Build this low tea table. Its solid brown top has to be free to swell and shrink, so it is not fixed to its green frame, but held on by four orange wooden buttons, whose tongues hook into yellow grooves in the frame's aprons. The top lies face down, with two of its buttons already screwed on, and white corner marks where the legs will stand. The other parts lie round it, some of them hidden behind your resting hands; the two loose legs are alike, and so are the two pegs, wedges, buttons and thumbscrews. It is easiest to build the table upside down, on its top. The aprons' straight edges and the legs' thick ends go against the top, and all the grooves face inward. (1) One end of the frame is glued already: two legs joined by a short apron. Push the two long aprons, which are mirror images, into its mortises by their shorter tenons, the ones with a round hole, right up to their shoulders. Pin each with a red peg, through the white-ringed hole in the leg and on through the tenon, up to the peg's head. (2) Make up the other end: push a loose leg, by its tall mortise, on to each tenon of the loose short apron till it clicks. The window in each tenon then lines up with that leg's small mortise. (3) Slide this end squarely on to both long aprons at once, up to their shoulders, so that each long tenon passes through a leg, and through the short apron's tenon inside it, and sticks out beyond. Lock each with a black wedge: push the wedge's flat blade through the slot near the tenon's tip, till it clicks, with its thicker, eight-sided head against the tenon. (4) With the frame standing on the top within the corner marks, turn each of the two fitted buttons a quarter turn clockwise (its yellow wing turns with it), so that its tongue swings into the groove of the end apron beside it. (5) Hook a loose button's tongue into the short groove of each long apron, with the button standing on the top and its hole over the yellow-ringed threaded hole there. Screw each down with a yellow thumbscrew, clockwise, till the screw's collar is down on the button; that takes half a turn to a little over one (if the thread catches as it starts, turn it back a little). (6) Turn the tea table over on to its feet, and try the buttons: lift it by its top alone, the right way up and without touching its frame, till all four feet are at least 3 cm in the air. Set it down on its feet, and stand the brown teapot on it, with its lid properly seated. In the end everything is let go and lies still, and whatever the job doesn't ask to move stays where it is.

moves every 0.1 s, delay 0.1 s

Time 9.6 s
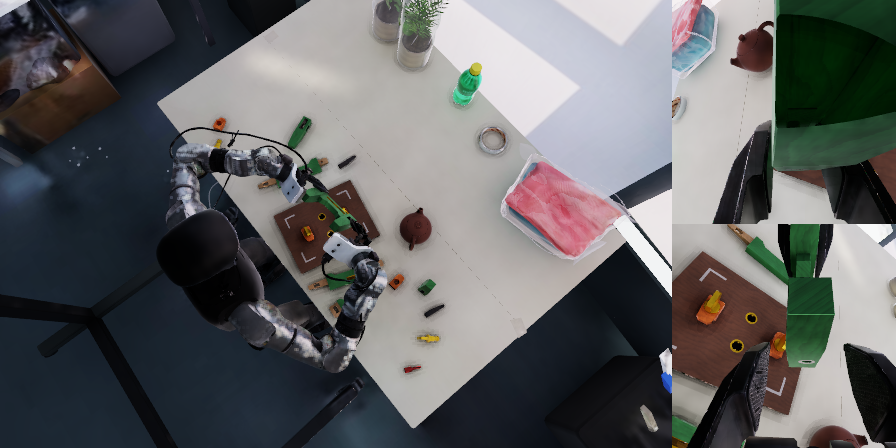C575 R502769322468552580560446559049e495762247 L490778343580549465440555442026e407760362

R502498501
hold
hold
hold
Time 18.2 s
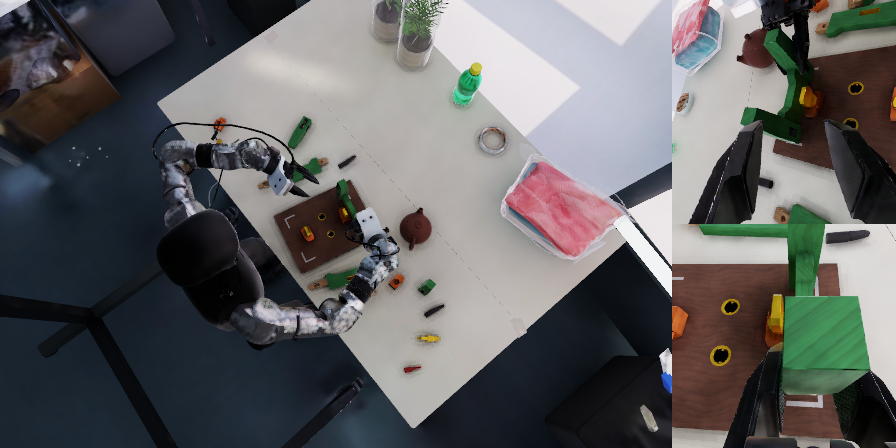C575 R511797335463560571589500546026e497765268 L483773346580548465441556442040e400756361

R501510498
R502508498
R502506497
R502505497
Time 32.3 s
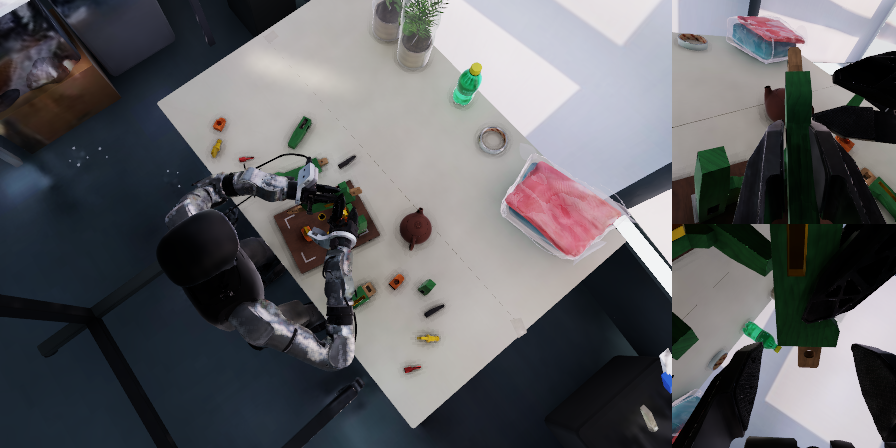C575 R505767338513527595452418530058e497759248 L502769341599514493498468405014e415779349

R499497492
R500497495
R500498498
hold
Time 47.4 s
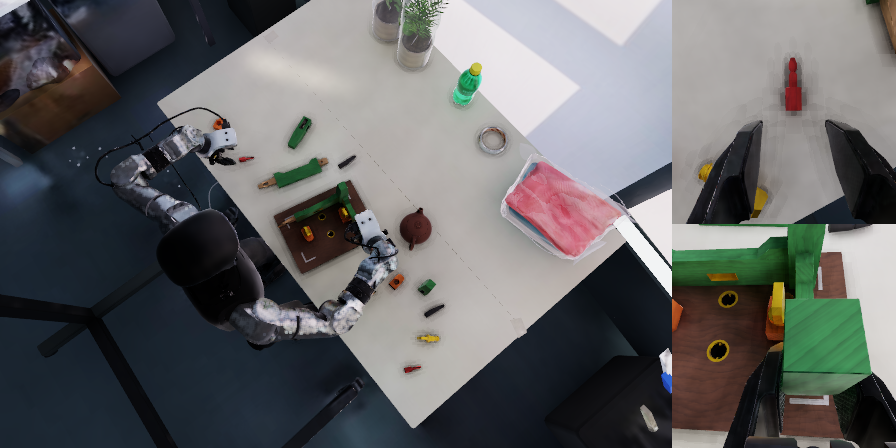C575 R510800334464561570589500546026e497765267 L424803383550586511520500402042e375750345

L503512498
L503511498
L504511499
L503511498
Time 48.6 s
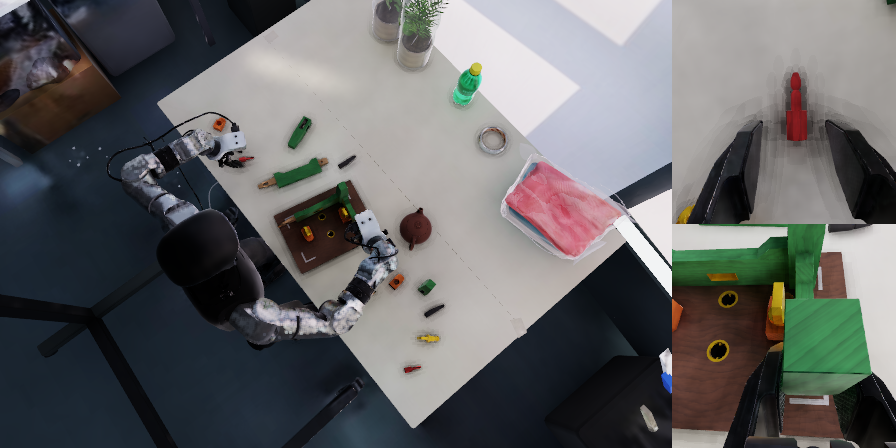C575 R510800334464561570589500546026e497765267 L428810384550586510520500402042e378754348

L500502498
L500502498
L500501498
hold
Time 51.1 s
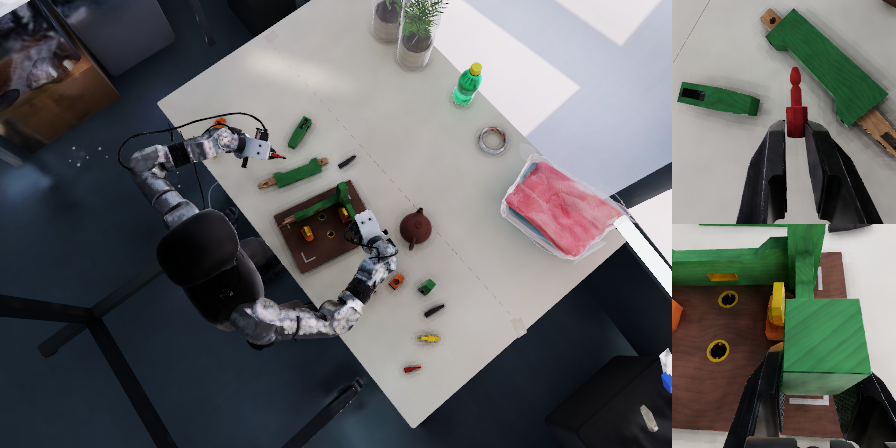C575 R510800334464561570589500546026e497765267 L457794379569572507472535411012e386753354

L556508483517529496490
L556507484518530496490
L552507485518529495490
L548508486518528495490
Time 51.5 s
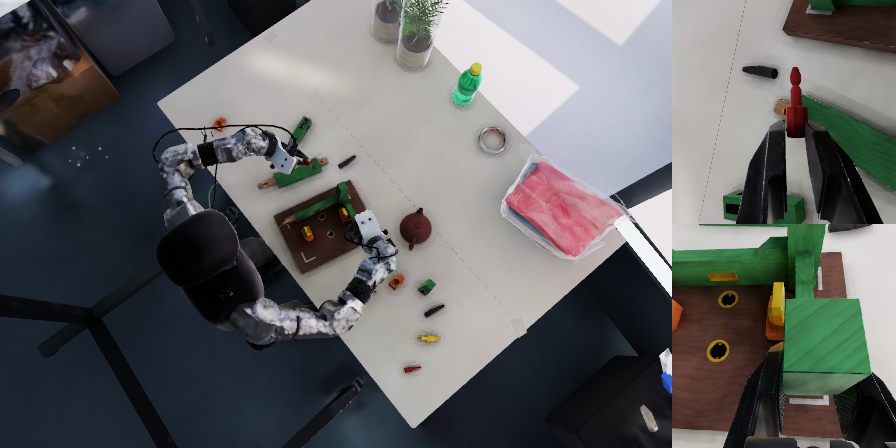C575 R510800334464561570589500546026e497765267 L479794374576564495449556435012e400761359

L538512486516525496490
L531514485514522496490
L519519484509514497490
L514520484505508498490
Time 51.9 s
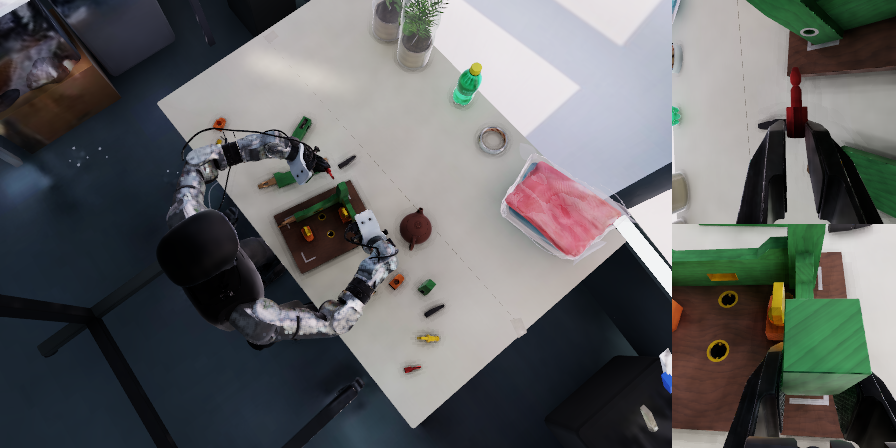C575 R510800334464561570589500546026e497765267 L492798370577562485438569463012e413765360

L509511489502504498490
L506503493
L505497496
L505496495
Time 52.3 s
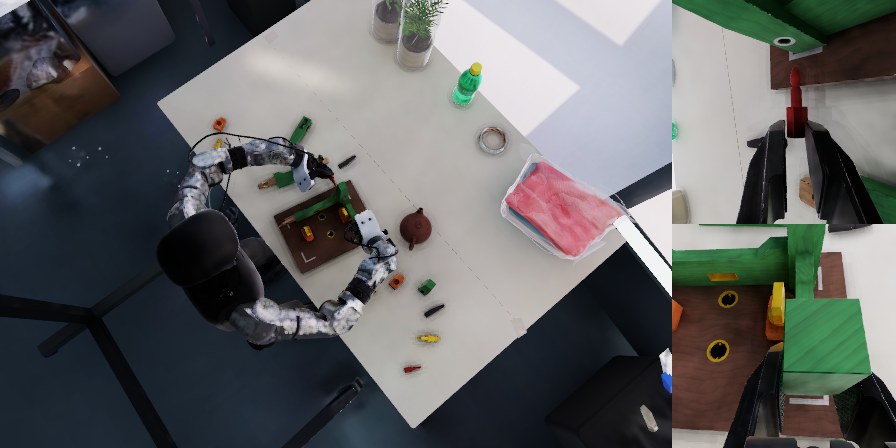C575 R510800334464561570589500546026e497765267 L493803367577562484436570468012e416767359

L505496495
L506496495
L505496496
L504496498
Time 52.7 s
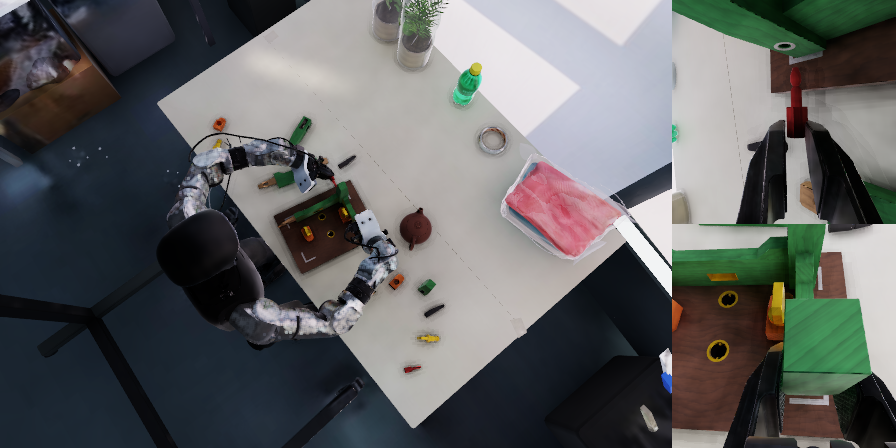C575 R510800334464561570589500546026e497765267 L494803367577562483437570468012e416767359

L502497499
L501498499
hold
hold
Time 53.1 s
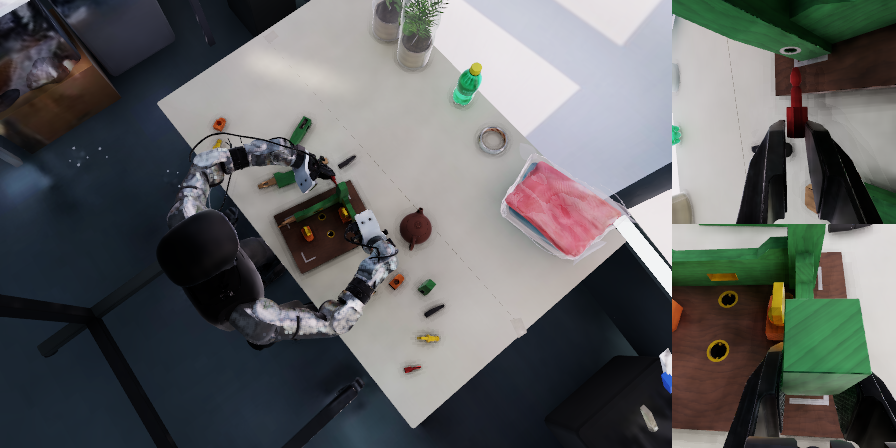C575 R510800334464561570589500546026e497765267 L495802366577561483437571468012e416767359

hold
hold
L500500498
L501500495
L501501494
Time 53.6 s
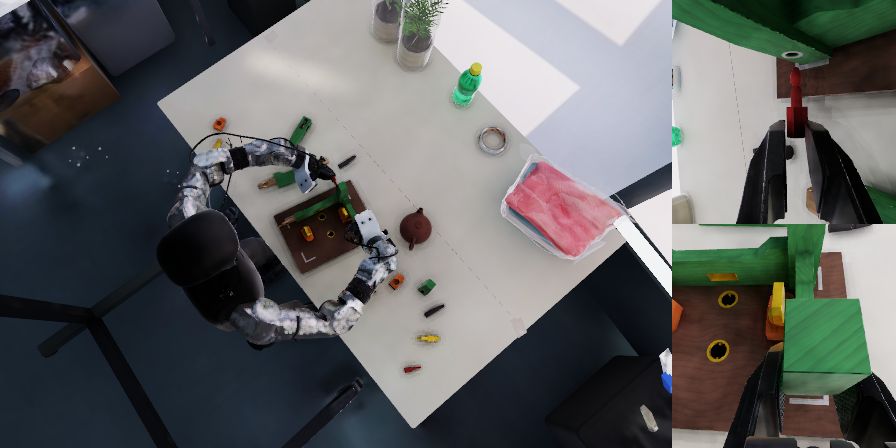C575 R510800334464561570589500546026e497765267 L495802366578561483437571468012e416767359

L500502494
L500502496
L499502499
L499502501
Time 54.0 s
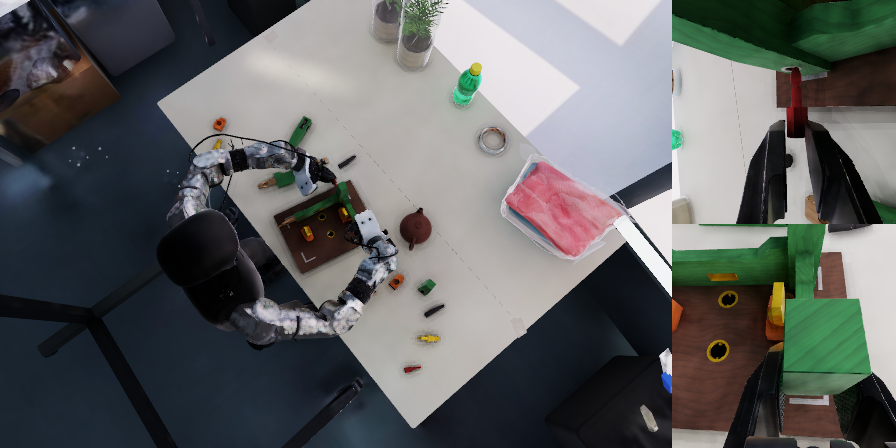C575 R510800334464561570589500546026e497765267 L495802364578561482437571468012e416767359

L499502501
L499502501
L499502500
L499502500
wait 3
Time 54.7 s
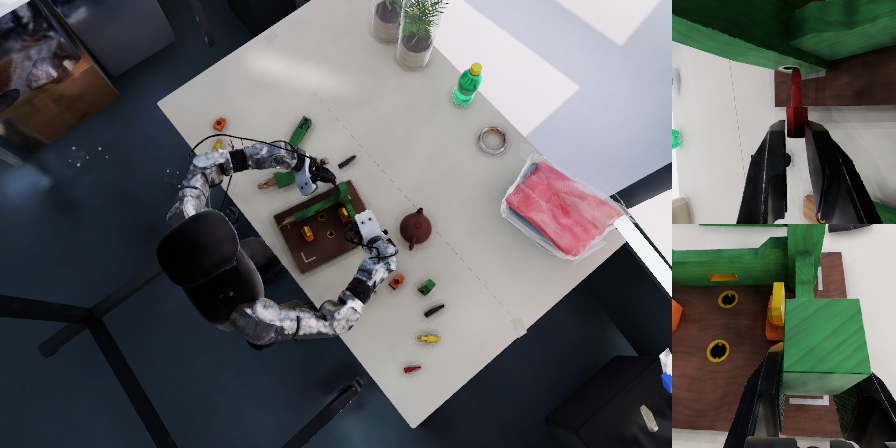C575 R510800334464561570589500546026e497765267 L495802364577561483437571468012e416767359

hold
L500500498501501500490
L502501498
L502502498
L503502498
L503501498
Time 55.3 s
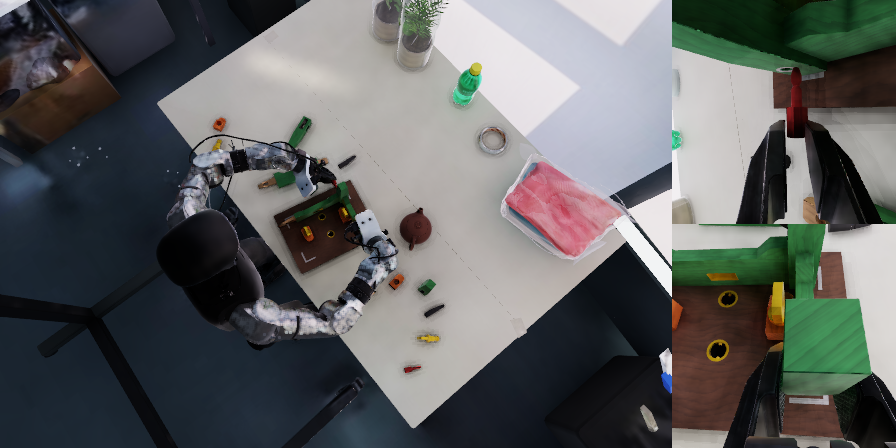C575 R511800334464561570589500546026e497765267 L495803363577561483437571469012e416767359

L503501498
L503501497
L503499495
L503497493
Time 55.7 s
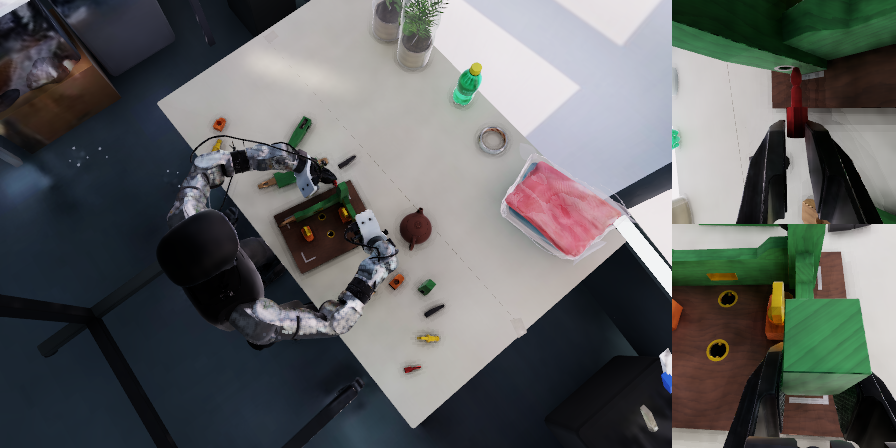C575 R511800334464561570589500545026e497765267 L496804364577562484437571469012e416768358

L503497492
L504497490
L504497491
L503497491
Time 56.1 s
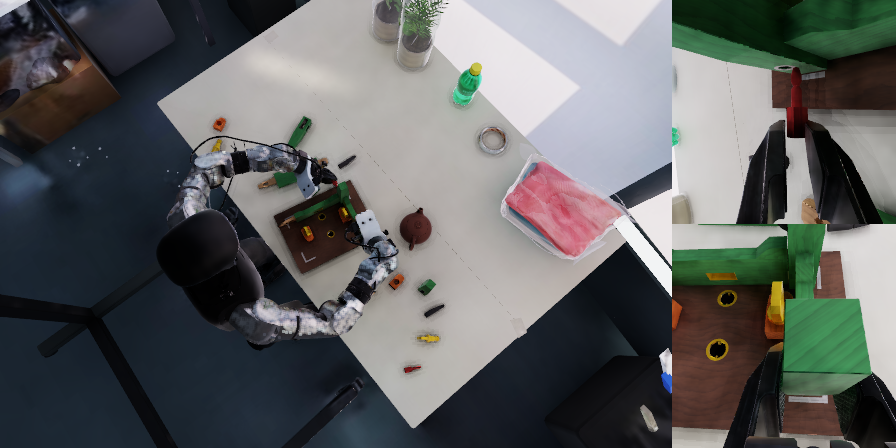C575 R511800334464561570589500545026e497765267 L496803363577562486437571468012e416768358

L503498491499503499490
L503497491499503499490
L503497491499503499490
L503497491499503499490
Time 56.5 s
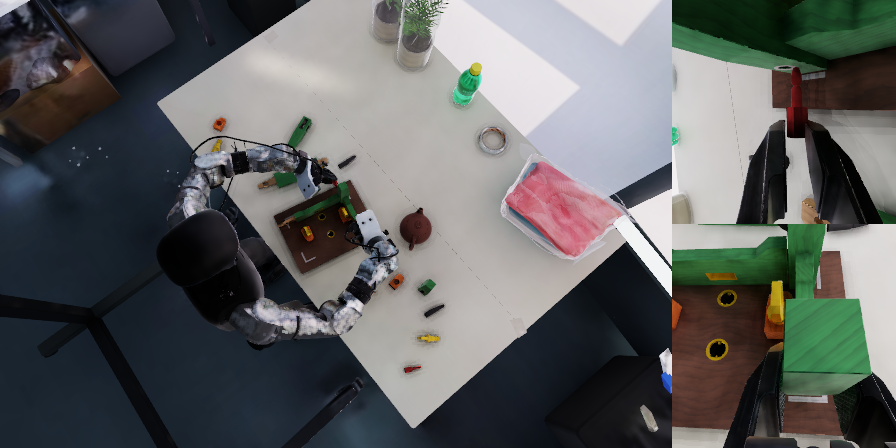C575 R511800334464562570589500545026e497765267 L496803363577563486437571468012e416768358

L503498491499503499490
L503498491499503498490
L502497494499503498490
L500498497499503498490
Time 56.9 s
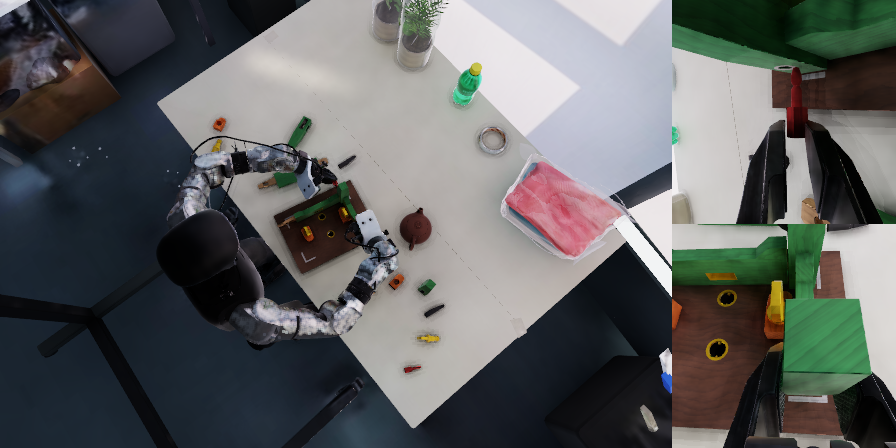C575 R511800334464562570589500545026e497765267 L496803363577563486437570468012e416768358

L500498498499503499490
L499497500499503499490
L498497503
L497498503
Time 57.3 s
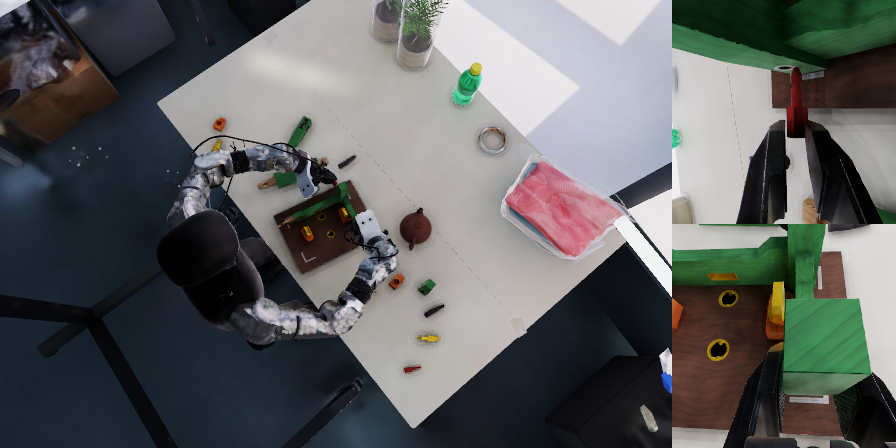C575 R511800334464561570589500546026e497765267 L496803364577562484437571469012e416768358

L498498503
L499498503
L500498503
L500498503
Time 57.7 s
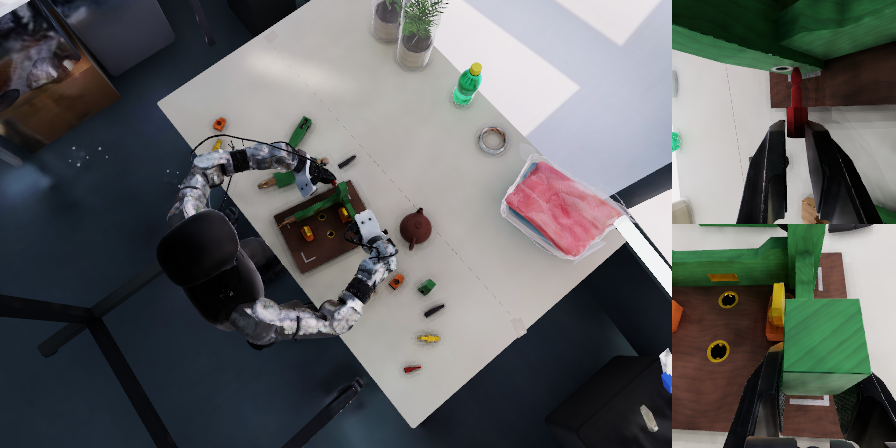C575 R510800334464561570589500546026e497765267 L495803364577562483436571470012e416767359

L500497503
L500498503
L500498503
L500499503
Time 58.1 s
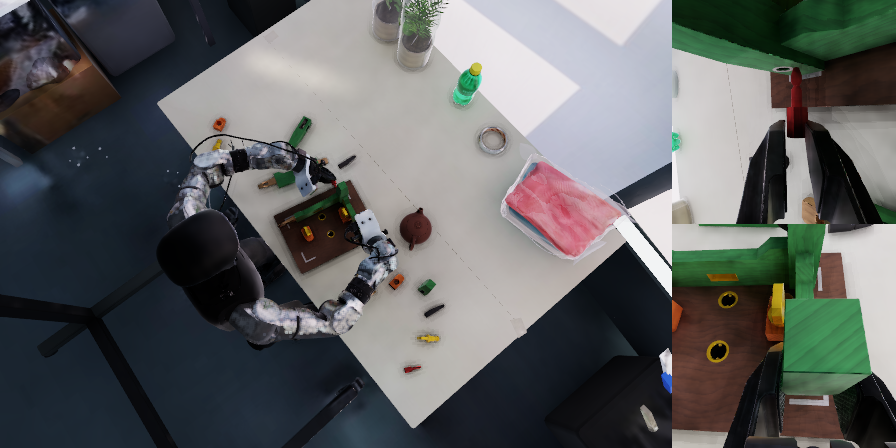C575 R510800334464561570589500546026e497765267 L495803364577561482437571470012e416767359

hold
hold
hold
hold
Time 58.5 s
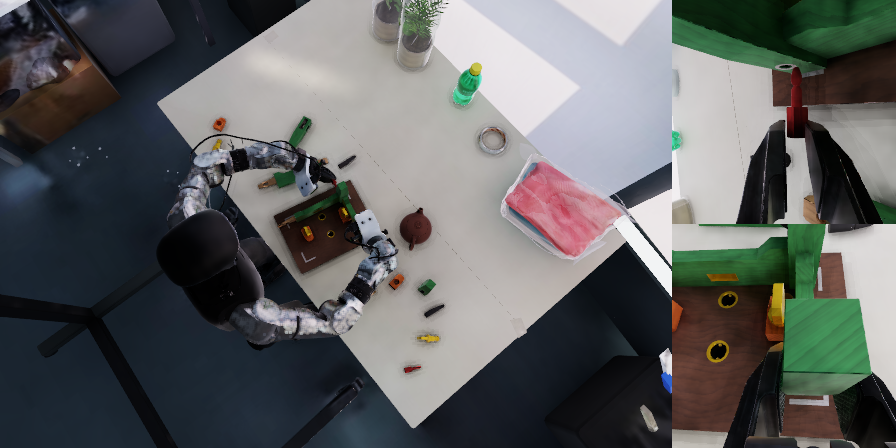C575 R510800334464561570589500546026e497765267 L495803364577561483437571469012e416767359

L500499499500499500490
L500498498500498500490
L500497497
L499499497
L500501497
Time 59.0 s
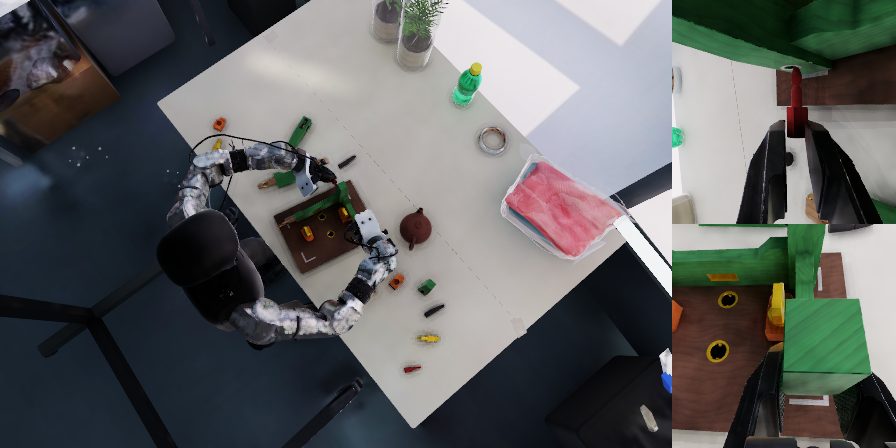C575 R510800334464561570589500546026e497765267 L495802364578561484438572469012e416767359

L501503497
L502504497
L502504496
L502504497
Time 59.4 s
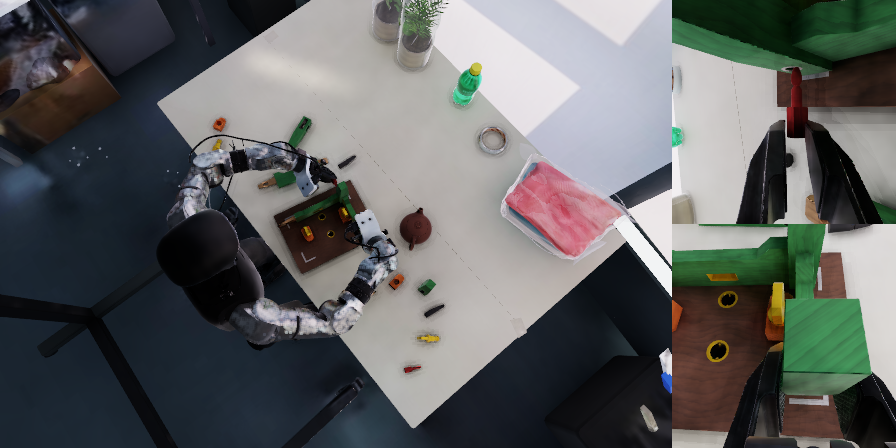C575 R511800334464561570589500545026e497765267 L496802364578561484438571468012e416767359

L502504496
L502502495
L501501493
L502500491
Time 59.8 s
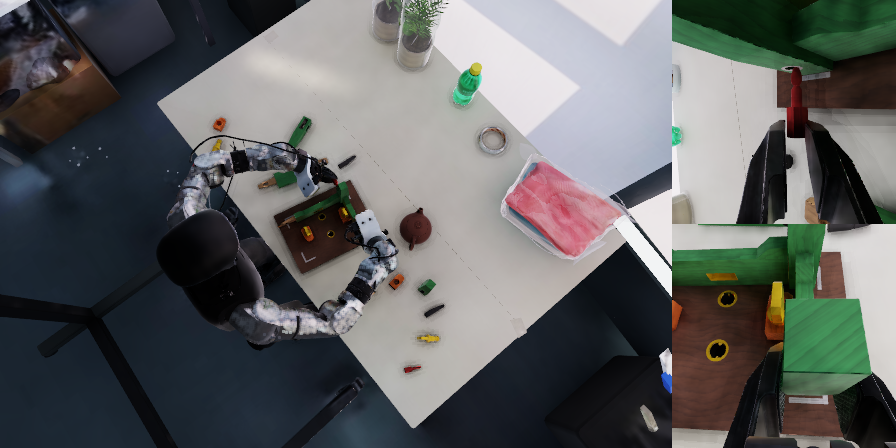C575 R511800334464561570589500545026e497765267 L496802364578561485438571467012e416768358

L502501490
L502501490
L502501490
L502501491500503499490
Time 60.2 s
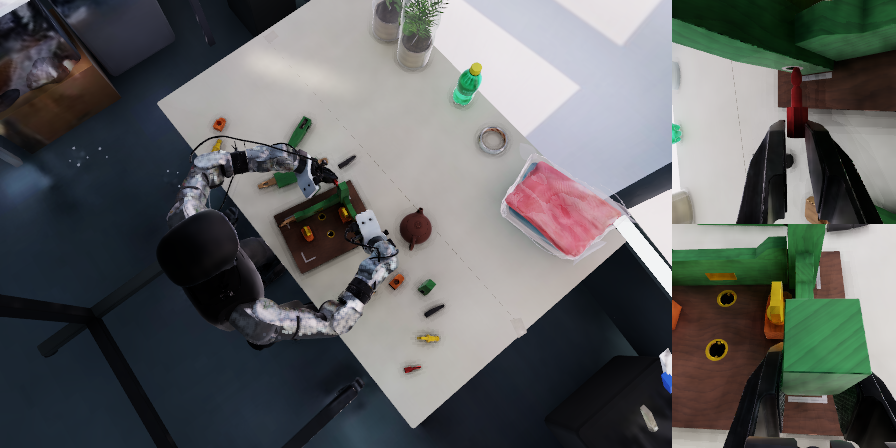C575 R511800334464561570589500545026e497765267 L496802364578562487438571467012e416768358

L502501490500503499490
L502501490500503499490
L501501491499503500490
L501501491499504500490
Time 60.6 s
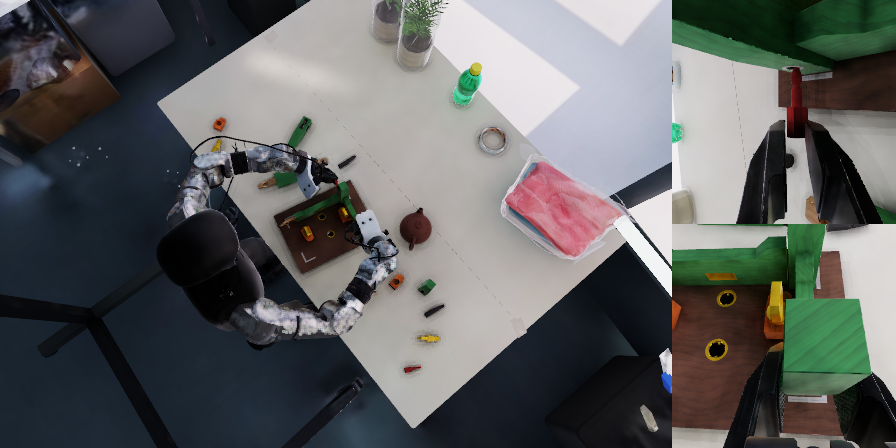C575 R511800334464561570589500545026e497765267 L496802364578562487438571467012e416768358

L501501491499503500490
L500501494499503500490
L498501498499503500490
L498501498499503500490
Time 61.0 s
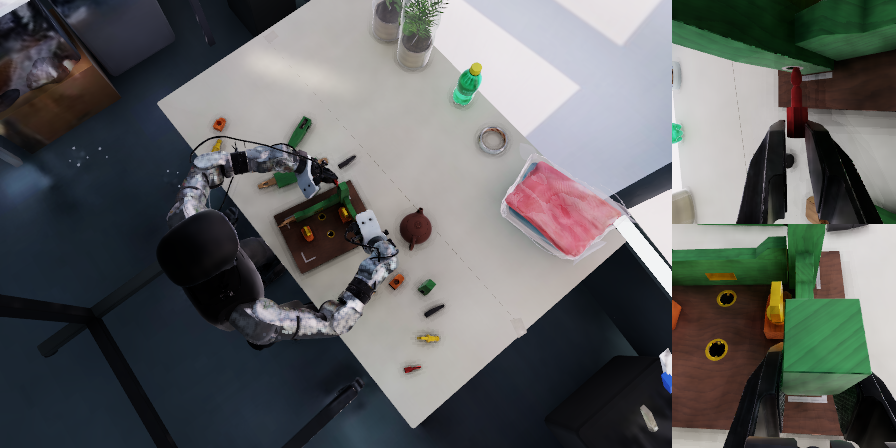C575 R511800334464561570589500545026e497765267 L496802364578561487438572467012e416768358

L497501500
L496501503
L496501504
L497500504
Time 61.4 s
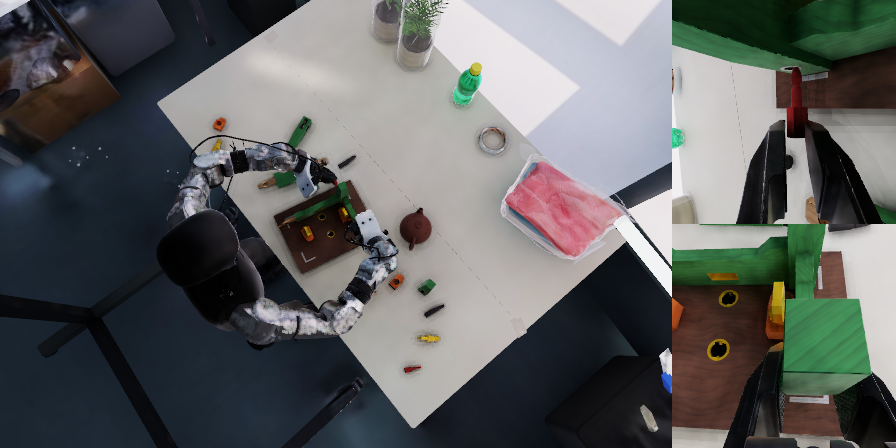C575 R511800334464561570589500546026e497765267 L496802364578561484438572469012e416767358

L498500504
L498500504
L499500504
L499500504
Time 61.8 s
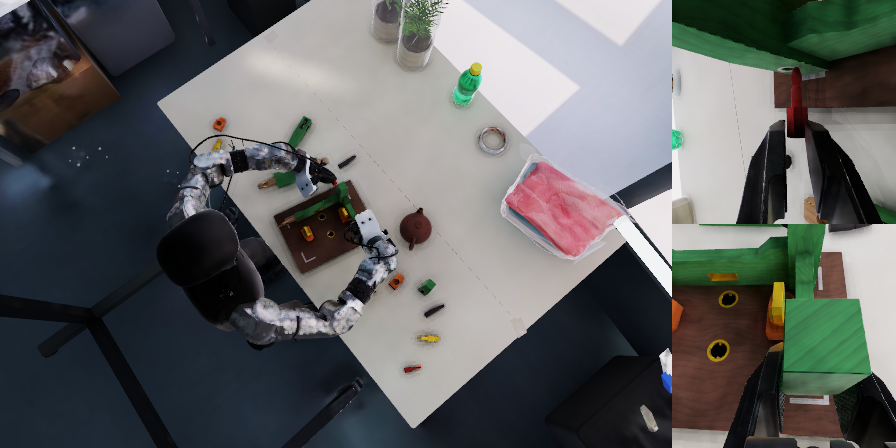C575 R510800334464561570589500546026e497765267 L495803364578561484437572469012e416767359

L499500504
L499500503
L499499503
L499500503
L500500503
L500500502
L500500502
hold
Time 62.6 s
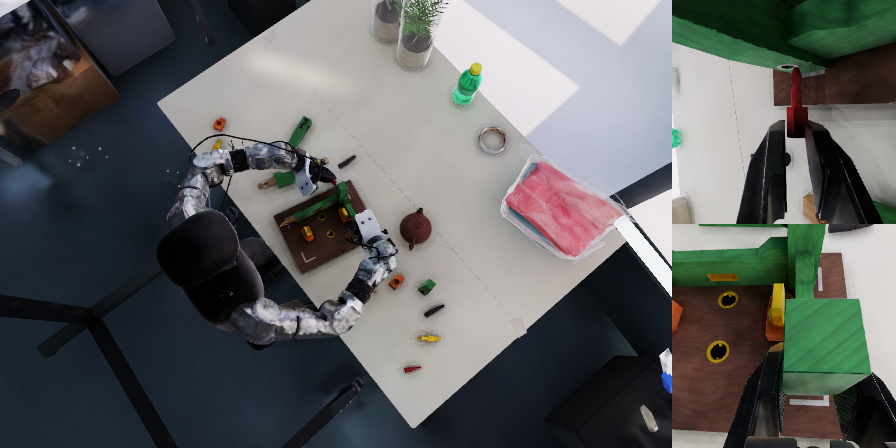C575 R510800334464561570589500546026e497765267 L495803364577561484437571469012e416767359

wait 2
L498498500
L496496499
L497497497
L499499497
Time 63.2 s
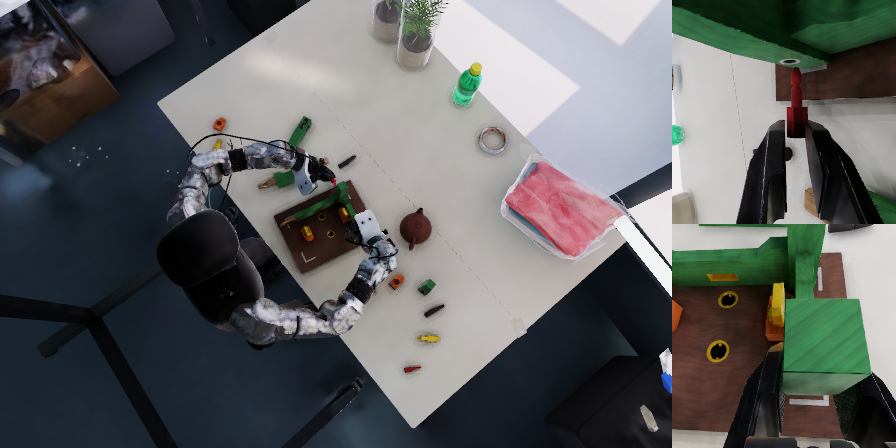C575 R510800334464561570589500546026e497765267 L495802365578561485437572469012e415767359

L499500498
L499501498
L500500498
L499501498
L499501498
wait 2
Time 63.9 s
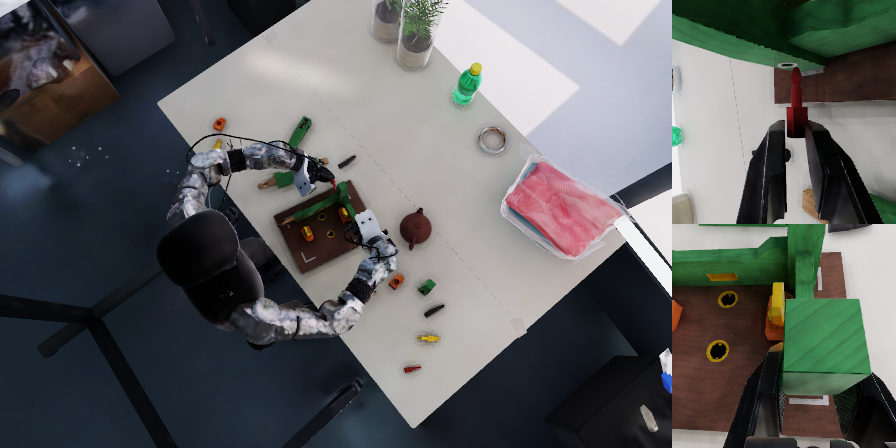C575 R511800334464561570589500545026e497765267 L494802364577561484437571469012e414767359

hold
L501500499
L502501499
L503501499
L503502498
L504502498
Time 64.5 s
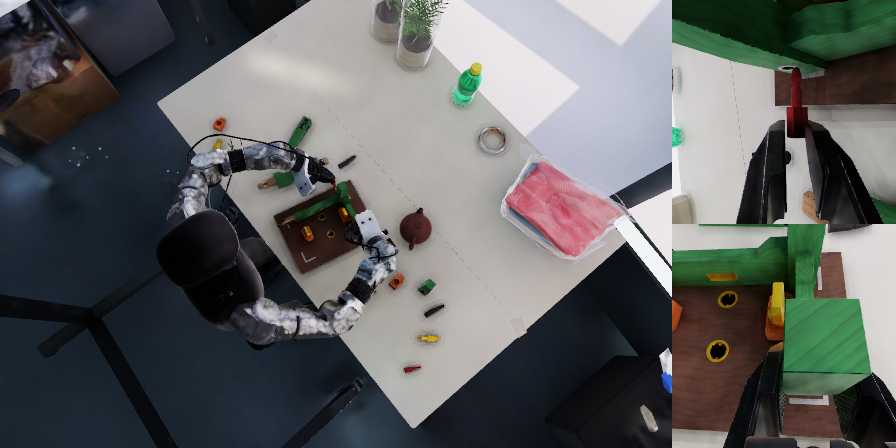C575 R511800334464561570589500545026e497765267 L495802364578561484437571468012e415767359

L504503498
L504503499
L503503499
L503503498
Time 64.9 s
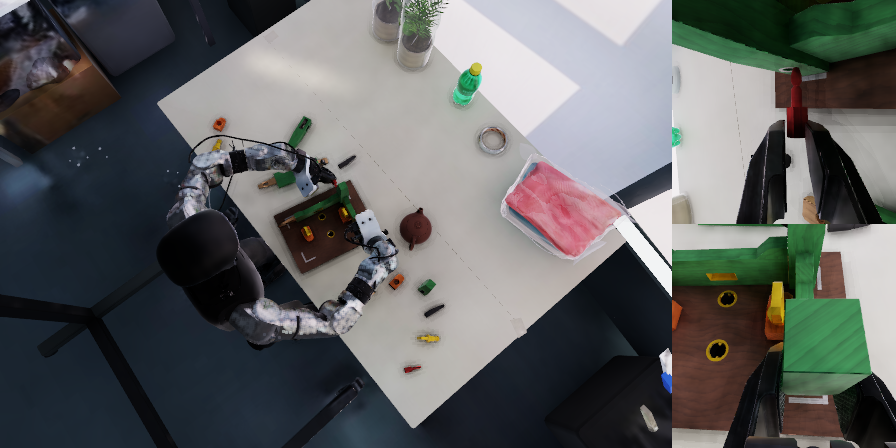C575 R511800334464561570589500545026e497765267 L495802363578561484438571467012e416767358

L503503497
L503501495
L503499494
L503499492
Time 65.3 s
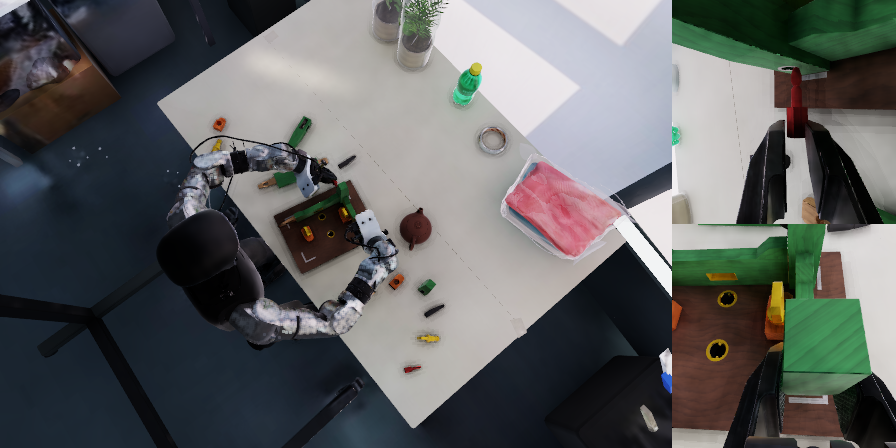C575 R511800334464561570589500545026e497765267 L496803364578561485438571467012e416768358

L504499490
L504499491501503499490
L503499491500504499490
L503499491500504499490
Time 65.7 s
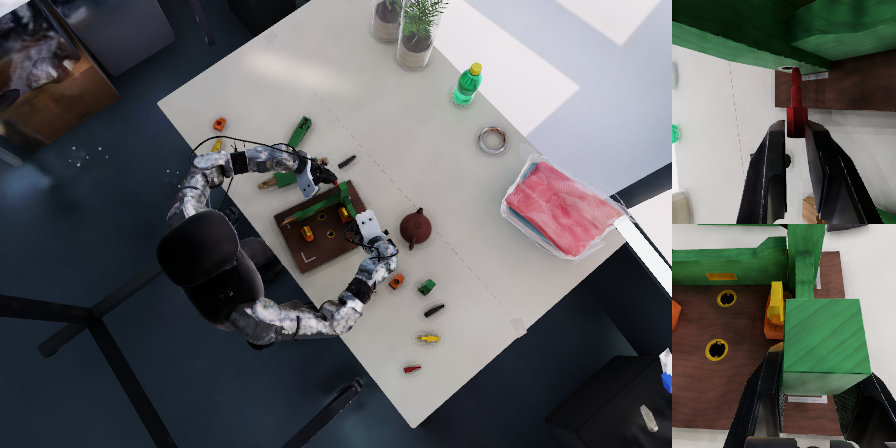C575 R511800334464561570589500545026e497765267 L496803364577562487438571467012e416768358

L503500491500504499490
L503499491500504499490
L503499491500504499490
L503499491500503499490
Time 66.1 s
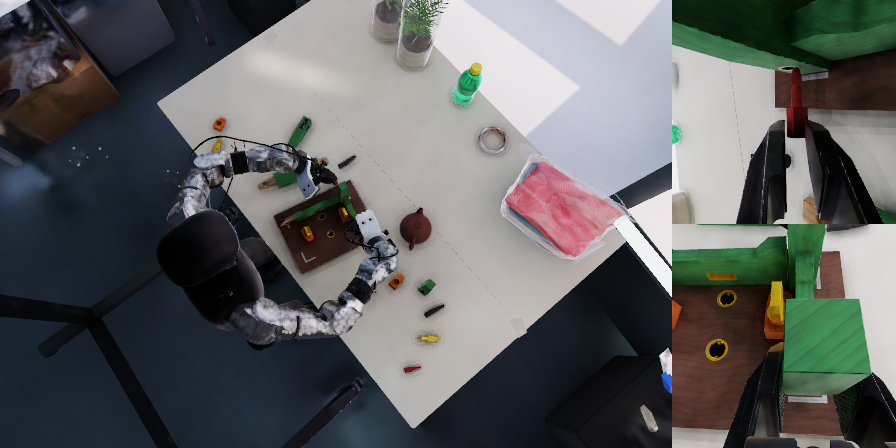C575 R511800334464561570589500545026e497765267 L496803364577562486437571467012e416768358

L502500492
L501500495
L500500498
L499500498499503499490
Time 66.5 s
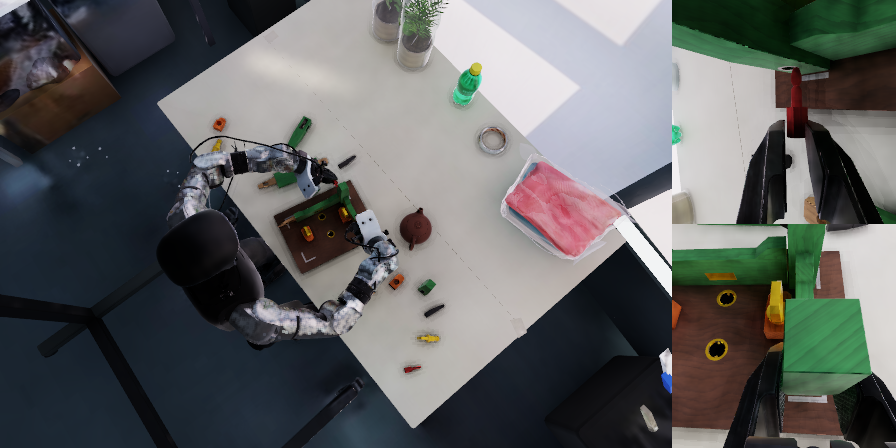C575 R511800334464562570589500545026e497765267 L496803363577562486437571468012e416768358

L498500501
L497500503
L497500504
L498499504
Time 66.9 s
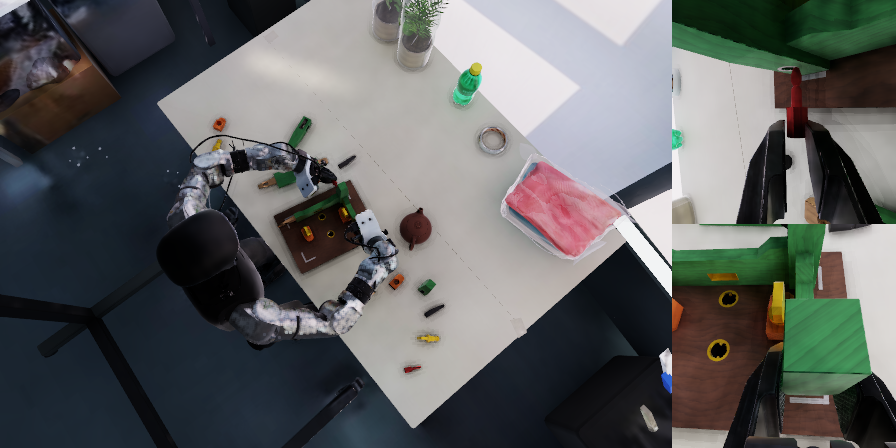C575 R511800334464561570589500546026e497765267 L496803364577561484437572470012e416767359

L499499504
L499499503
L499499503
L499499503
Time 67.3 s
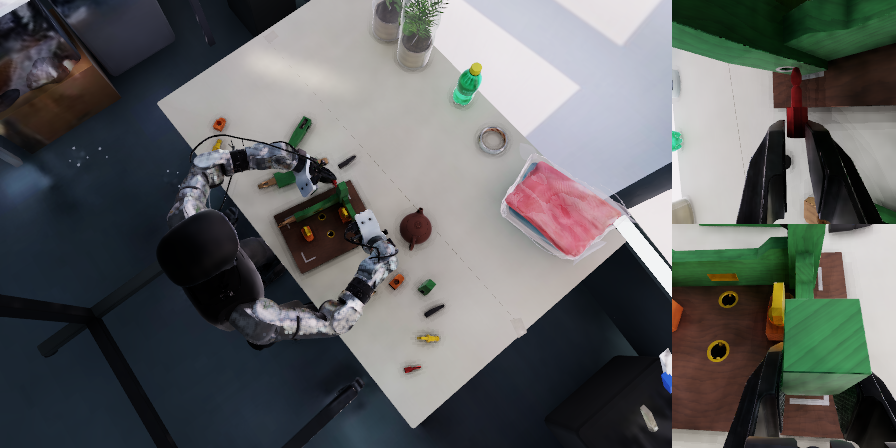C575 R510800334464561570589500546026e497765267 L495803364577561483437571470012e416767359

L499499503
L499499503
L499499503
L499500503
L499501503
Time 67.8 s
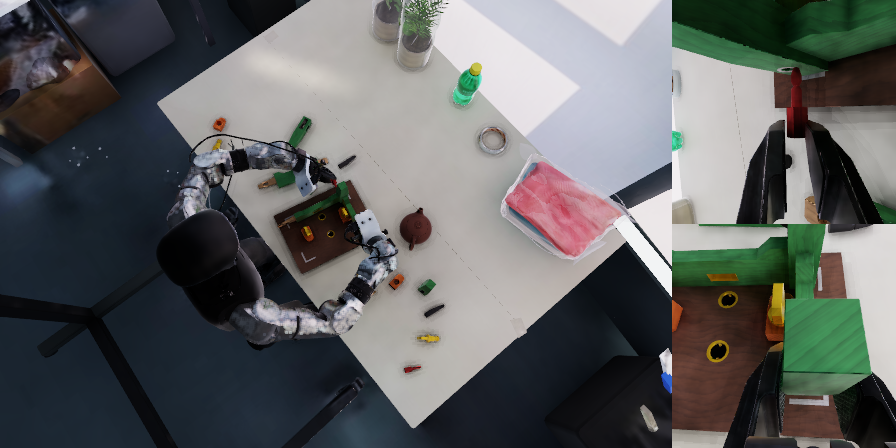C575 R510800334464561570589500546026e497765267 L495802364578561483437572470012e416767359

L499501502
L500501502
L500501502
hold
hold
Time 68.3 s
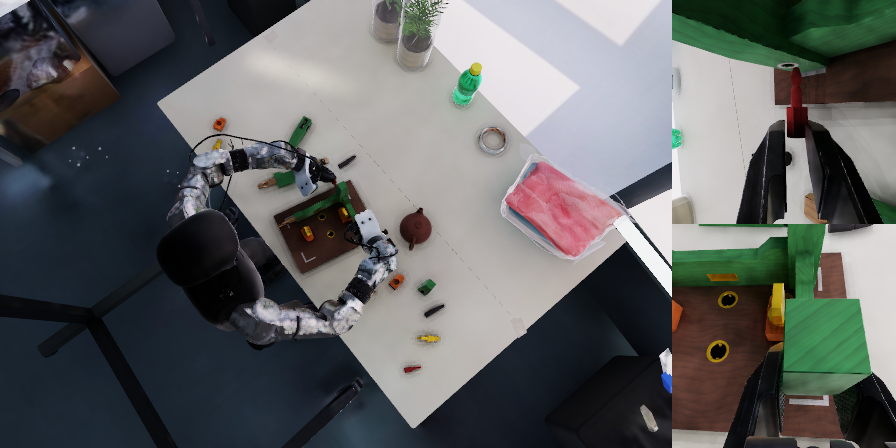C575 R510800334464561570589500546026e497765267 L495803364577561484437571469012e416767359

hold
hold
L498497499
L496495498
L496495497
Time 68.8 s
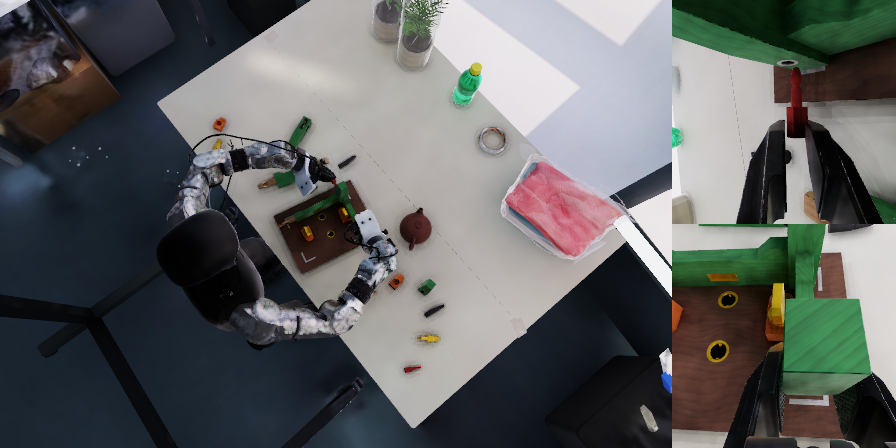C575 R510800334464561570589500546026e497765267 L495802364577561484437571469012e416767359

L498497498
hold
hold
hold
